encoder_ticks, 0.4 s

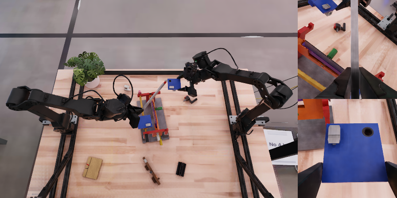R joints -47 88 51 -15 -30 -40, 217 -141 133, 5 73 -68, 100 2 9, 64. L joints -3 78 50 -6 -21 -40, 32 58 211, 31 -80 -51, -75 -54 39, 8. Camera -303 8 1029, 43 1 -90, 1 -100 -1
1515,3053,2628,1879,1702,1595,64,2017,2937,2614,1982,1807,1592,8

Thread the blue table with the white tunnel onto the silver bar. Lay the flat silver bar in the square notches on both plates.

1614,3097,2729,2007,1760,1841,23,1885,3009,2524,2274,1661,1164,0
